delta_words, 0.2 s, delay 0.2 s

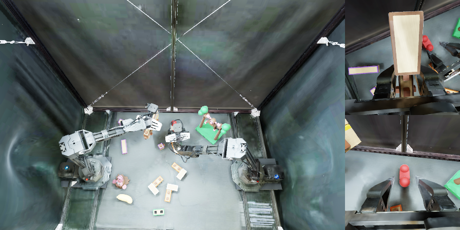R 35 1182 497, -13 51 85, 99 -1 16, 54. L -107 1103 497, 17 87 46, 94 1 -35, 31. Camera 1241, 1 89 45, 100 -2 0

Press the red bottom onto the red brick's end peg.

R right 1 up 5 away 4 cw 1 tipleft 1 open 1 L up 1 tipaway 0 close 31
